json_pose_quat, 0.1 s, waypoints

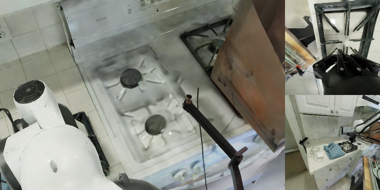R 230 379 92, 5 -2 -100, 56 83 1, 0. Camera 19 -39 1013, 46 31 -83, 56 -83 0
{"arm": {"position": [0.230, 0.379, 0.092], "rotation": [0.028, 0.293, 0.956, -0.001], "gripper": 0.000}}

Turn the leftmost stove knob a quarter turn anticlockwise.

{"arm": {"position": [0.240, 0.326, 0.098], "rotation": [0.008, 0.291, 0.957, 0.009]}}
